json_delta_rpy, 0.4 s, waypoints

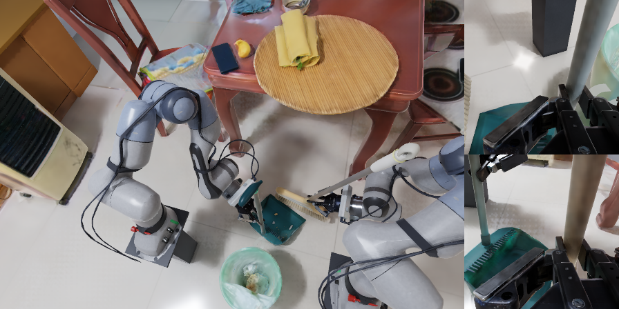R 302 -180 261, 4 95 -29, 99 0 13, 19. L 147 4 269, -38 -78 -50, -91 42 4, 19. Camera -182 -162 1498, 43 27 -86, 30 -94 -15

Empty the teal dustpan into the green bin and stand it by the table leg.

{"right": {"position": {"x": 30.8, "y": -24.6, "z": 22.7}, "rotation": {"roll": 0.1, "pitch": 1.2, "yaw": -11.6}, "grip": 0.00}, "left": {"position": {"x": 0.1, "y": 0.0, "z": 0.1}, "rotation": {"roll": 0.0, "pitch": 0.1, "yaw": 0.1}, "grip": 0.00}}
